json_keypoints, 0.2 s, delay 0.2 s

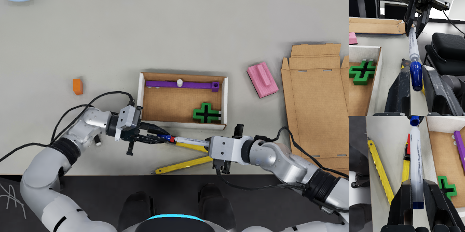R 237 -69 114, 26 69 -67, 96 -12 25, 13. L 253 35 110, -16 -98 -14, -98 14 14, 12. Camera 60 6 938, 28 1 -96, 3 -100 0
{"right": {"points": [205.7, -152.2, 194.7, 221.3, -67.3, 109.8, 252.6, -71.2, 118.0]}, "left": {"points": [271.7, 152.6, 126.9, 236.7, 37.6, 111.9, 268.4, 33.1, 107.4]}}

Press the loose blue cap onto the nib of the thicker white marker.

{"right": {"points": [205.5, -151.9, 194.9, 227.4, -67.8, 111.6, 246.6, -70.2, 116.6]}, "left": {"points": [270.6, 141.5, 126.1, 241.8, 25.4, 111.8, 261.4, 22.6, 109.1]}}
